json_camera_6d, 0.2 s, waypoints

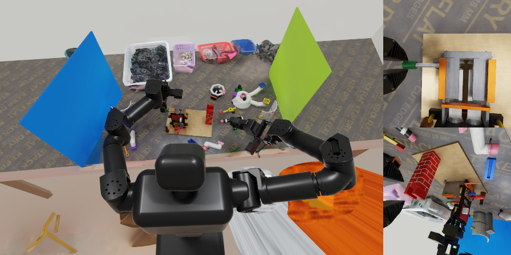R 212 -31 1131, -70 -27 66, -51 -47 -72, 26. L -173 -110 1336, 0 50 87, -9 86 -50, 12. Camera 1178, -1 -49 -87
{"right": {"position": [0.212, -0.031, 1.131], "rotation": [-0.507, 0.841, -0.189, -0.506, -0.468, -0.724], "gripper": 0.026}, "left": {"position": [-0.173, -0.110, 1.336], "rotation": [0.996, 0.073, -0.044, -0.085, 0.864, -0.496], "gripper": 0.012}}

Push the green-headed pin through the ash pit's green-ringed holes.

{"right": {"position": [0.212, -0.031, 1.131], "rotation": [-0.511, 0.840, -0.185, -0.506, -0.467, -0.725], "gripper": 0.027}, "left": {"position": [-0.165, -0.110, 1.335], "rotation": [0.996, 0.079, -0.034, -0.085, 0.868, -0.490], "gripper": 0.000}}
